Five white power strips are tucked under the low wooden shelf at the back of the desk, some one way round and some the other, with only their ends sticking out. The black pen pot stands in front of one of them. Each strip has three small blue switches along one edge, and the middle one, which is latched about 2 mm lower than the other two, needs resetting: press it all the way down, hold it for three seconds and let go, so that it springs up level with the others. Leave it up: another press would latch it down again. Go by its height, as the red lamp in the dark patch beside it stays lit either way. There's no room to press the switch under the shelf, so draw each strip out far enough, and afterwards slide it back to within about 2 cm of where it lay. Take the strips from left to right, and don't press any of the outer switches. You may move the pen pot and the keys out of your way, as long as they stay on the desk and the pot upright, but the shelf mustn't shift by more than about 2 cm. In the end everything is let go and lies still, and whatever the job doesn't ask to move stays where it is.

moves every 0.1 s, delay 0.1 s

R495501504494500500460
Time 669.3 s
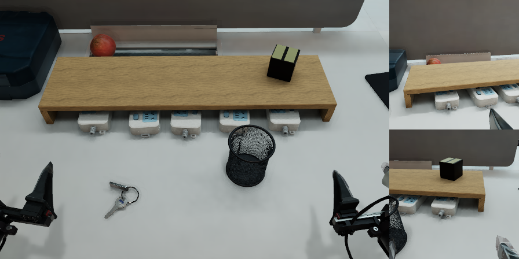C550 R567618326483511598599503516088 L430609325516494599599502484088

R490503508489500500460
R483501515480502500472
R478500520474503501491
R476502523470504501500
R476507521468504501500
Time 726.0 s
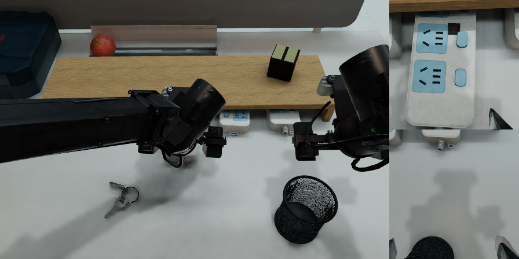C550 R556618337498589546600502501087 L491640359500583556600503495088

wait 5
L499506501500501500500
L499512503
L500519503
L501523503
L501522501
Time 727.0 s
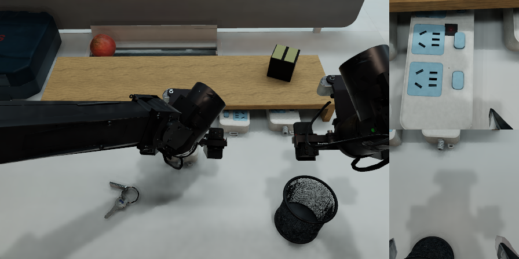C550 R556618337498589546600502501087 L491644359501582557600503495088

L501517501
L501511501499502499475
L501508500499502500475
L501506499499501500486
L501505499499501500493
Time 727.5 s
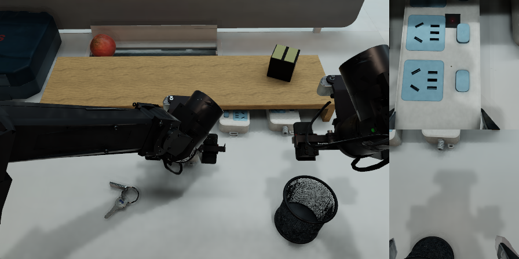C550 R556618337498589546600502501087 L491647360501582557600503495070

L500505500499501500493
L501505500499501500493
L502501503
L502498507
L502498521
L502499533
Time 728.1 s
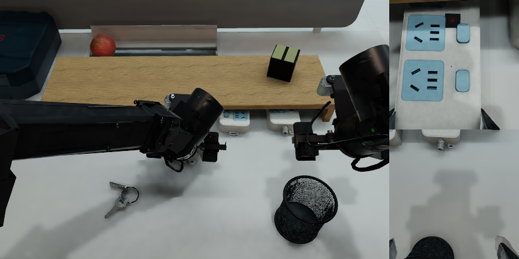C550 R556618337498589546600502501087 L492647363502583556600502493070

L501499539500499500490
L501500537
L501501527500499501504
L500502518
L499502508500500501519
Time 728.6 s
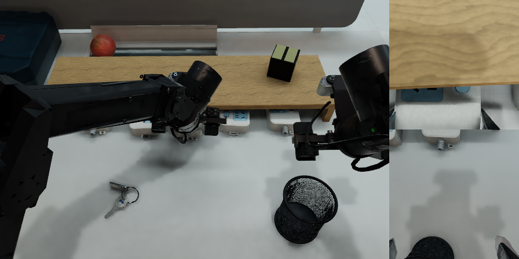C550 R556618337498589546600502501087 L493647379501582557600502495070

L499502502499500501519
L499502501499500500512
hold
hold
hold
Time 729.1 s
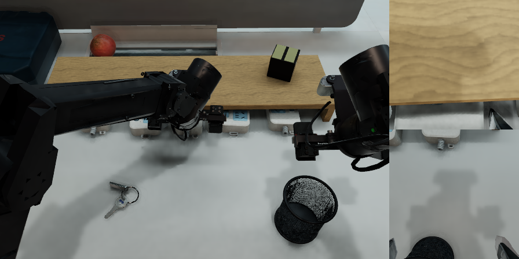C550 R556618337498589546600502501087 L493648379501582557600502495087

hold
hold
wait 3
R493505507 L500492494
R486509513501501500500 L499485487
R474516526503502500500 L491471478501498500500
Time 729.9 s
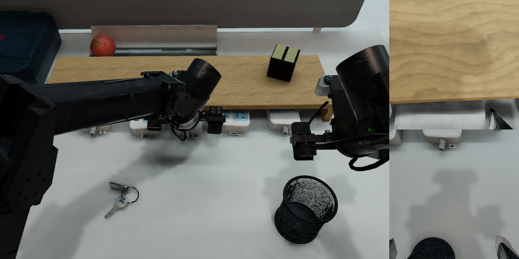C550 R554620339498589545600502502087 L492647378500583555600503495087

R467520535505504500500 L485461472
R463523540506504500500 L469463476501497500500
R463522541507504501500 L456471482501497501500
R463522541507504501500 L449478485500497501500
R463522541507505500500 L449479486
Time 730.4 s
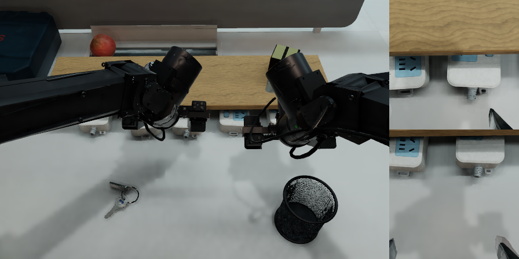C550 R536633355500586551600501499087 L478631367499583556600502499087

R467519536506504500500 L457480488500499500500
R472516531505504500500 L464483489
R481510523504503500500 L474489491
R487507516503503500500 L482493492500500500500
R495503509 L492497495
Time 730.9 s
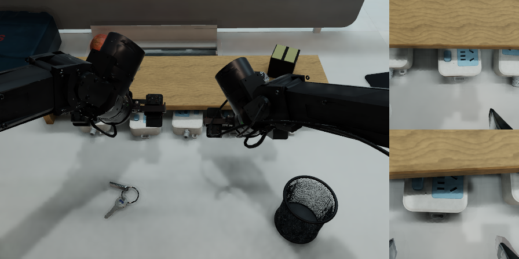C550 R524641368502583555600501495087 L462624363498582557600502501087

R499501504 L497499497
R501499502
R500499502
hold
hold
hold
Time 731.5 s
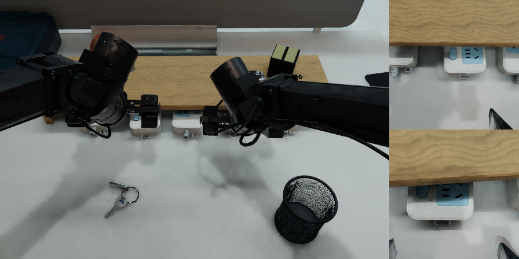C550 R523641369502583556600501494087 L461623362498583556600502501087

hold
hold
R496503506
R492507512
R495516520
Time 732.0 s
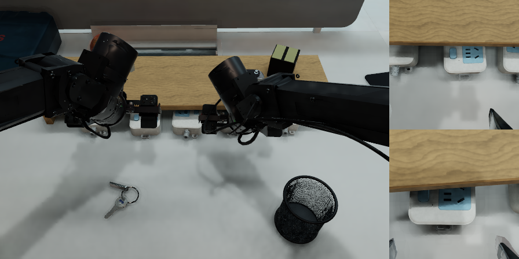C550 R522642371503583556600501494087 L461623362498583556600502501087

R499523525
R502520522
R502514517
R499505509500498501475
R497502503500497501475
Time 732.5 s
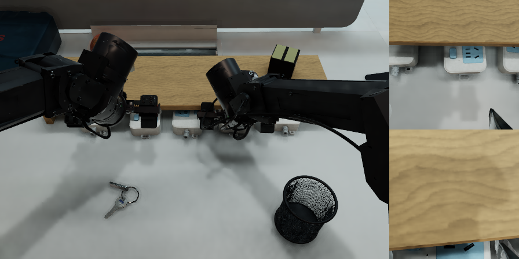C550 R522650380504583556600501492077 L461623362498583556600502501087

R498500500500498501486
R499500500500498501493
R499500499500499501493
R499500499499499501493
R498500490
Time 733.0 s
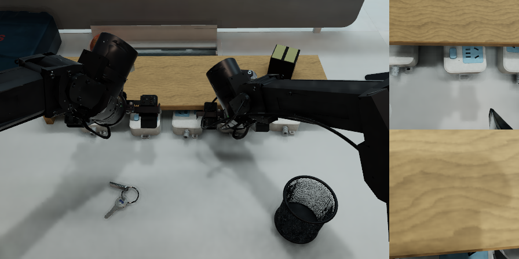C550 R522650380503582557600501493070 L461623362498583556600502501087

R497501481
R496501468
R496500460
R497500465
R499499475
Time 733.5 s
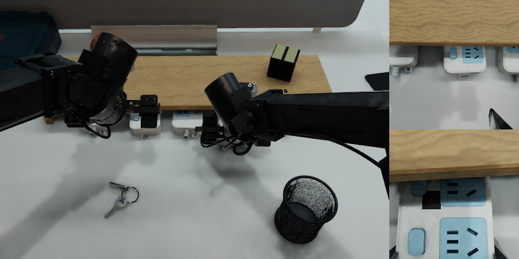C550 R520650367501583556600502495070 L461623362498582557600502501087

R501499489
R502499496
R502499499
R502499499
R502499499
R502499499
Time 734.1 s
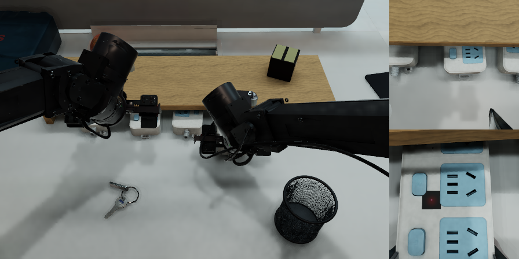C550 R520650364501583556600502495070 L461623362498582557600502501087

R502499499
R502499500
hold
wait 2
R501499500501500499514
R501499500501500499513
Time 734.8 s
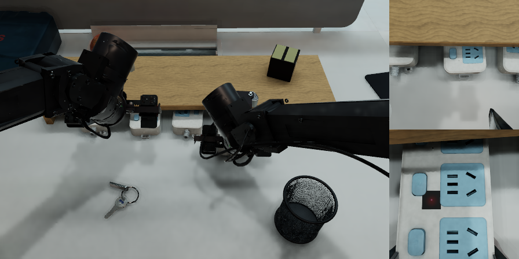C550 R521650364502583556600501494073 L461623362498582557600502501087

R500500500500500500508
R498501500
R498501500
R498501499
R498492500
R499482500
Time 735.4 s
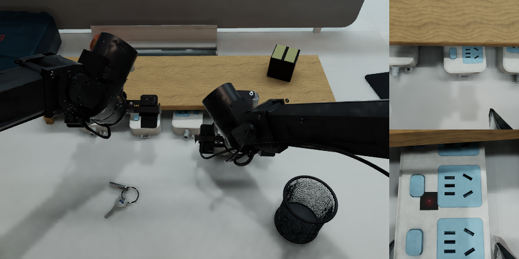C550 R521649364503583556600501494081 L461623362498582557600502501087

R499477503
R498477505
R496487513500499500460
R494494521499499499460
R492503526499500499460
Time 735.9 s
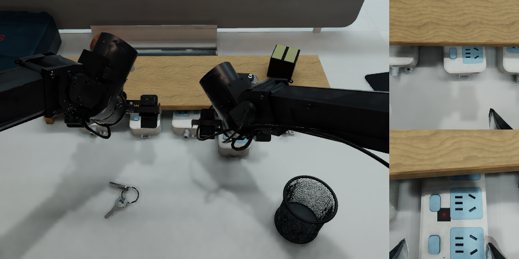C550 R518640369502582557600502494048 L461623362498582557600502501087

R493509524498500499460
R495510517499499499464
R497510510499499499482
R498510505
R499510503
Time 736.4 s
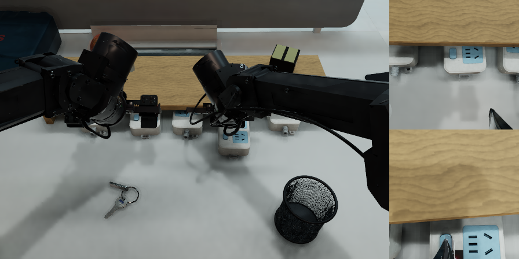C550 R516644377503583556600501493000 L461623362498582557600502501087

R499509502
R499510501
R500508500
R500506500
R500506499
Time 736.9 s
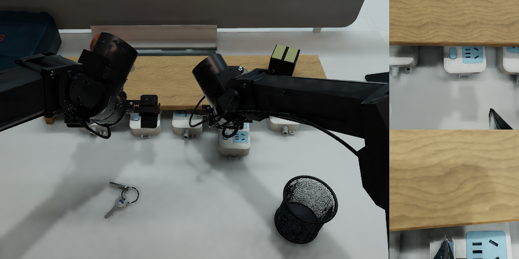C550 R516645377503582557600502493000 L461623362498582557600502501087

R501506499
R501506499
R501506499
R500505498
R500504498
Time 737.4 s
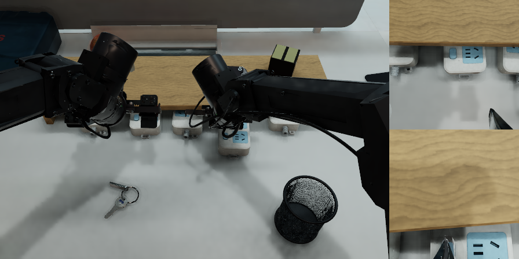C550 R516646378502582557600502493000 L461623362498582557600502501087

R501504498
R501504498
R500504498
R500504498
R500503498
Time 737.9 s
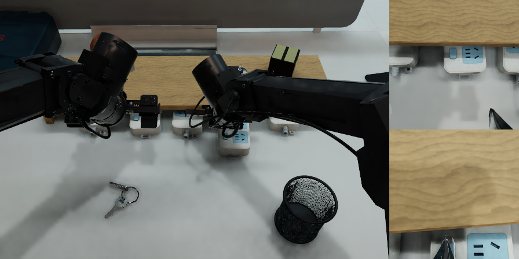C550 R516646378502582557600502493000 L461623362498582557600502501087

R501503498
R501504498
R500504498
R500503497
R500503497
R500503498
R501504498
R501503498
R500503498
R500503497
R500503497
R501504498
R501503498
R500503497
R500503497
R501503498
R501503498
R500503497
R500503497
R500503497
R501503497
R501503498
R501503498
R500503497
R500503497
R500503497
R500503498
R501503498
R501503497
R500503497
R500494497
R501484496
R503483488499500500540
R504482483501500501540
R504483478503500501540
R504486475504500502540
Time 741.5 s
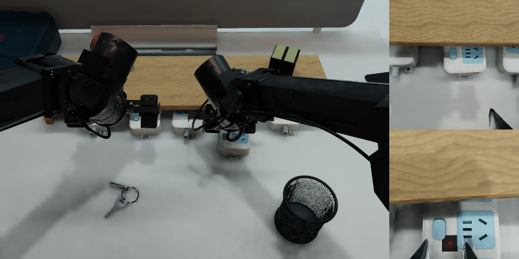C550 R518644370503585553600499495044 L461623362498582557600502501087

R504488480504501502540
R503488487505502502528
R501489495505502502512
R500489499505502501500
R500488503505502501500
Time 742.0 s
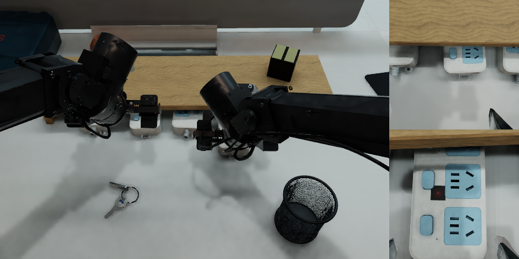C550 R520644361503585553600500496087 L461623362498582557600502501087

R500488505505502501500
R499488506505502501500
R499488506505502501500
R500488506505502501500
R500488506505502502500
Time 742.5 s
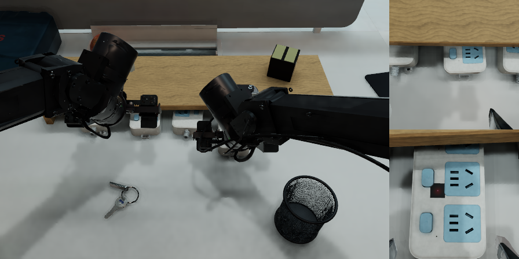C550 R520643361503584554600499495087 L461623362498582557600502501087

R499491505503501501500
R499495502
R500498501
hold
hold
